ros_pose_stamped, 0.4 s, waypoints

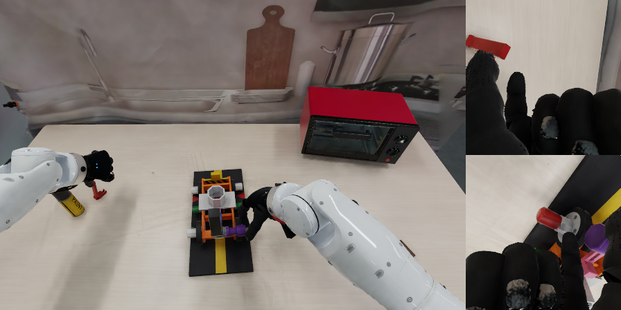R 394 -46 93, -46 47 -75, -88 -9 47, 35, tips -11 -131 195, -3 -180 191, -4 -127 90, 6 -125 86, 10 -127 69. L 563 418 84, 8 55 -83, 81 -52 -26, 19, tips -20 144 188, -18 166 180, -11 134 94, -1 132 79, 10 126 67. Camera 93 -15 699, 68 1 -73, 0 -100 -2
right_pose: {position: {x: 0.3938, y: -0.0461, z: 0.0934}, orientation: {x: 0.650, y: -0.674, z: -0.351, w: 0.001}}
right_gripper: {position: 0.0346}
right_thumb: {thumb_x: -0.0114, thumb_y: -0.1306, thumb_z: 0.1950}
right_index: {index_x: -0.0031, index_y: -0.1799, index_z: 0.1910}
right_middle: {middle_x: -0.0037, middle_y: -0.1270, middle_z: 0.0903}
right_ring: {ring_x: 0.0064, ring_y: -0.1252, ring_z: 0.0857}
right_little: {little_x: 0.0102, little_y: -0.1268, little_z: 0.0693}
left_pose: {position: {x: 0.5626, y: 0.4184, z: 0.0843}, orientation: {x: -0.857, y: -0.427, z: -0.167, w: 0.236}}
left_gripper: {position: 0.0193}
left_thumb: {thumb_x: -0.0201, thumb_y: 0.1445, thumb_z: 0.1880}
left_index: {index_x: -0.0178, index_y: 0.1664, index_z: 0.1795}
left_middle: {middle_x: -0.0110, middle_y: 0.1338, middle_z: 0.0944}
left_ring: {ring_x: -0.0014, ring_y: 0.1318, ring_z: 0.0794}
left_little: {little_x: 0.0098, little_y: 0.1258, little_z: 0.0671}

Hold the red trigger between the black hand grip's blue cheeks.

right_pose: {position: {x: 0.3937, y: -0.0461, z: 0.0933}, orientation: {x: 0.650, y: -0.674, z: -0.351, w: 0.001}}
right_gripper: {position: 0.0373}
right_thumb: {thumb_x: -0.0112, thumb_y: -0.1305, thumb_z: 0.1950}
right_index: {index_x: -0.0028, index_y: -0.1794, index_z: 0.1908}
right_middle: {middle_x: -0.0038, middle_y: -0.1270, middle_z: 0.0902}
right_little: {little_x: 0.0103, little_y: -0.1267, little_z: 0.0694}
left_pose: {position: {x: 0.5639, y: 0.4352, z: 0.0582}, orientation: {x: -0.856, y: -0.428, z: -0.165, w: 0.238}}
left_gripper: {position: 0.0177}
left_thumb: {thumb_x: -0.0202, thumb_y: 0.1443, thumb_z: 0.1880}
left_index: {index_x: -0.0178, index_y: 0.1665, index_z: 0.1796}
left_middle: {middle_x: -0.0109, middle_y: 0.1338, middle_z: 0.0944}
